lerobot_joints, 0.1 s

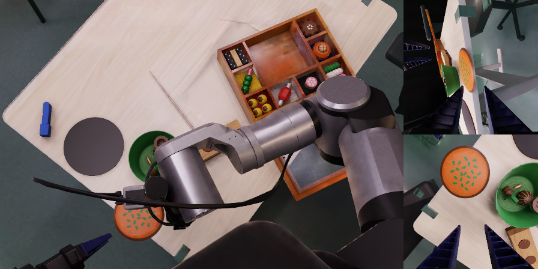R joints -58 -38 63 -116 -55 89 -69, 285 -51 82, 8 15 -99, 89 -45 1, 41. L joints -16 36 -19 -64 110 72 -67, 303 121 19, 2 -90 -44, -1 44 -90, 36. Camera 136 -16 1105, 23 -14 -96, -54 -84 0
{"right_j1.pos": -57.5, "right_j2.pos": -37.9, "right_j3.pos": 63.2, "right_j4.pos": -115.7, "right_j5.pos": -54.8, "right_j6.pos": 88.9, "right_j7.pos": -69.4, "right_grip.pos": 40, "left_j1.pos": -16.1, "left_j2.pos": 36.0, "left_j3.pos": -18.8, "left_j4.pos": -63.9, "left_j5.pos": 110.5, "left_j6.pos": 72.1, "left_j7.pos": -67.0, "left_grip.pos": 34}

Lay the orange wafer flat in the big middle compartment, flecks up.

{"right_j1.pos": -57.7, "right_j2.pos": -37.8, "right_j3.pos": 63.0, "right_j4.pos": -115.7, "right_j5.pos": -55.0, "right_j6.pos": 89.1, "right_j7.pos": -69.3, "right_grip.pos": 39, "left_j1.pos": -16.4, "left_j2.pos": 35.9, "left_j3.pos": -18.7, "left_j4.pos": -63.6, "left_j5.pos": 110.6, "left_j6.pos": 72.3, "left_j7.pos": -66.8, "left_grip.pos": 34}
